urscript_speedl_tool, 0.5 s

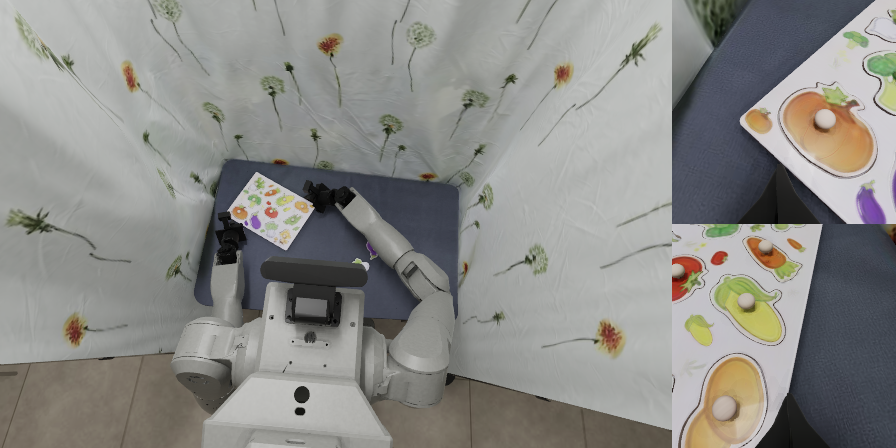R -98 1352 562, -74 62 25, 32 0 95, 0. L -391 1356 456, -15 60 79, 98 0 19, 0. Camera 1371, 2 95 32, 100 -2 0

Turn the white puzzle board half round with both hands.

speedl(in_tool([-0.026, -0.046, -0.015, -0.08, 0.01, 0.07]), a=5) # right
rq_move(255) # right
speedl(in_tool([0.023, 0.000, 0.024, -0.10, -0.01, 0.07]), a=5) # left
rq_move(255) # left
